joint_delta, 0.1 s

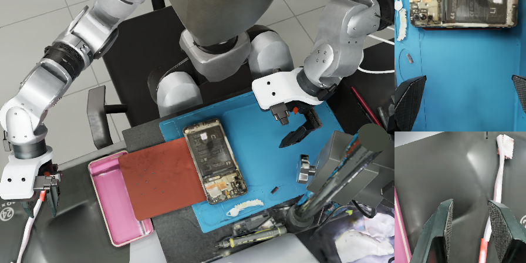R joints 8 -28 -55 3 2 54 42, 140 -444 39, 58 -28 -76, -45 -89 -2, 32. L joints -75 32 -68 -20 -41 69 -34, 199 -41 87, -8 -41 -91, -98 18 1, 82. Camera 466 -331 766, -41 22 -89, 48 88 0

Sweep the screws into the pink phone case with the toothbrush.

R487481493534497498490501 L500500500500500500500501
